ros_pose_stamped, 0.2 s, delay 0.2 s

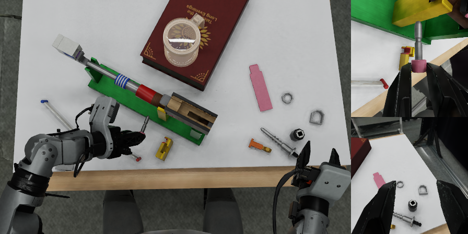R 187 -284 212, 88 -33 -34, -35 -94 0, 44. L 243 64 108, 20 -69 -70, -24 -73 64, 15. Camera 125 -11 952, 18 -1 -98, -4 -100 0
right_pose: {position: {x: 0.1874, y: -0.2845, z: 0.2119}, orientation: {x: 0.805, y: -0.144, z: 0.567, w: 0.102}}
right_gripper: {position: 0.0438}
left_pose: {position: {x: 0.2429, y: 0.0641, z: 0.1076}, orientation: {x: 0.918, y: -0.077, z: 0.141, w: 0.362}}
left_gripper: {position: 0.0151}

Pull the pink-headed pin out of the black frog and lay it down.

right_pose: {position: {x: 0.1875, y: -0.2845, z: 0.2119}, orientation: {x: 0.805, y: -0.144, z: 0.567, w: 0.102}}
right_gripper: {position: 0.0444}
left_pose: {position: {x: 0.2651, y: 0.1068, z: 0.0857}, orientation: {x: 0.959, y: -0.046, z: 0.188, w: 0.206}}
left_gripper: {position: 0.0000}
